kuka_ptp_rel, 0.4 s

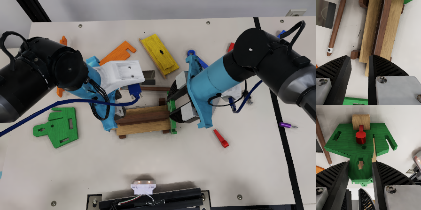R joints 14 96 -68 33 64 86, 285 -77 109, -4 50 -87, -100 -8 0, 32. L joints -33 98 -76 -10 61 46, 298 59 106, 10 -23 -97, -96 -28 -3, 26. Camera 105 -31 619, 34 -1 -94, -3 -100 0

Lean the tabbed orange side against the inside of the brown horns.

R: GRIP(0.0)
L: PTP_REL {A1 4.61, A2 -0.87, A3 0.48, A4 3.57, A5 -3.42, A6 -12.72}
L: GRIP(36.8)
